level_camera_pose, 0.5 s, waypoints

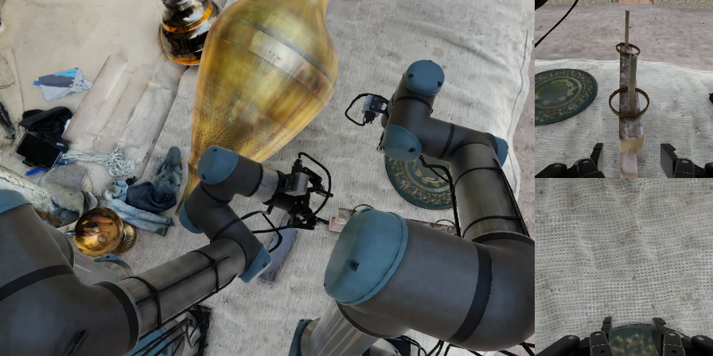R 272 963 414, -1 100 0, 37 1 93, 45. L 94 865 203, 75 64 -14, -19 0 -98, 61. Camera 1030, -5 95 31, 100 5 0
R568741354499600500537501593045 L523716301575564486481500402061

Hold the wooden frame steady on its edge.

R567750358500600499538501593045 L523716301575564486481500402062
